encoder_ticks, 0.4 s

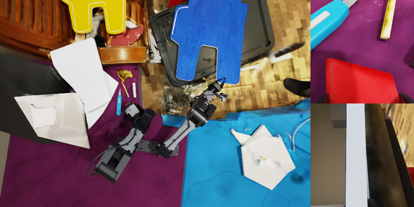R joints -34 159 72 86 8 90, 471 -433 -21, 75 -66 -1, -1 1 -100, 10. L joints -25 81 10 7 -50 -56, 231 129 15, 57 58 -57, 70 -71 -3, 49. Camera 217 -74 951, 5 6 -100, 12 -99 -5
1659,3860,2873,3028,2134,3074,10,1761,2973,2164,2125,1474,1409,49

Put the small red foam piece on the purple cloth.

1659,3861,2872,3017,2131,3068,0,1758,2980,2145,2160,1457,1396,5
